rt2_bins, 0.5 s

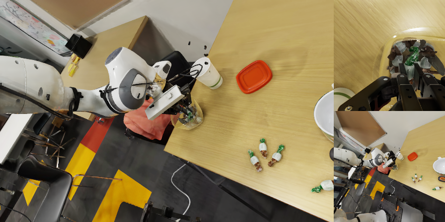R 561 25 55, -1 0 -100, -54 84 0, 16. Camera 229 -514 604, 37 71 -60, 26 -70 -67

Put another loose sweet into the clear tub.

0 124 128 149 128 128 127 164
